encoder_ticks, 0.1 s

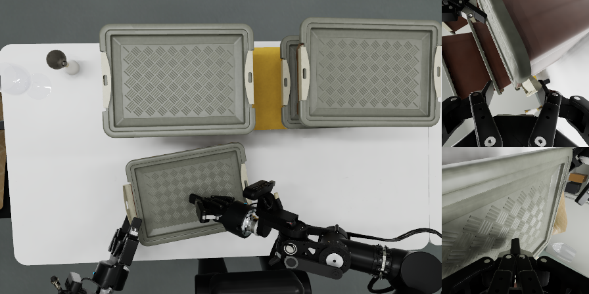R joints 73 2 -2 75 -26 0 -20, 350 178 141, 23 75 -62, -10 65 75, 0. L joints 30 51 -62 -95 58 6 -37, 305 325 135, 90 -37 -23, -7 39 -92, 66. Camera 523 181 1033, -5 -8 -100, -2 -100 8
2881,2071,2023,2897,1747,2048,1822,0,2392,2625,1341,967,2713,2112,1629,66

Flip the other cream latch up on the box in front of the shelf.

2879,2071,2020,2898,1747,2048,1817,0,2429,2638,1291,940,2712,2099,1633,65
